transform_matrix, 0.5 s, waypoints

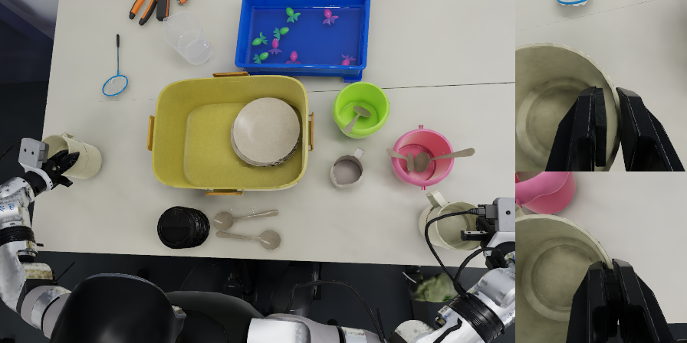R 174 -479 126, 54 1 -84, 1 -100 -1, 7. L 321 375 124, 69 -24 -69, -32 -95 2, 10. Camera 149 -200 874, 16 18 -97, 1 -98 -18
right matrix: 0.843 0.012 0.538 0.174 0.008 -1.000 0.011 -0.479 0.538 -0.005 -0.843 0.126; gripper: 0.007
left matrix: 0.654 -0.320 0.685 0.321 -0.208 -0.947 -0.244 0.375 0.727 0.017 -0.686 0.124; gripper: 0.010

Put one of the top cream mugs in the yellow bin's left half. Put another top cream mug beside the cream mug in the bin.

right matrix: 0.837 0.019 0.547 0.178 0.015 -1.000 0.013 -0.479 0.547 -0.003 -0.837 0.150; gripper: 0.000
left matrix: 0.642 -0.322 0.696 0.321 -0.211 -0.947 -0.244 0.377 0.737 0.010 -0.676 0.148; gripper: 0.000
